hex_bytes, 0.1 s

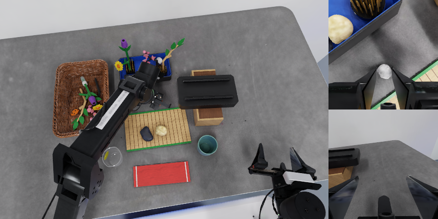R 331 616 114, 11 22 97, 99 5 -12, 88. L -45 731 323, 15 94 30, 88 0 -47, 28. Camera 743, 0 93 36, 100 0 0

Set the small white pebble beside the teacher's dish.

8008008008008008000008008008007F57FE8028A3
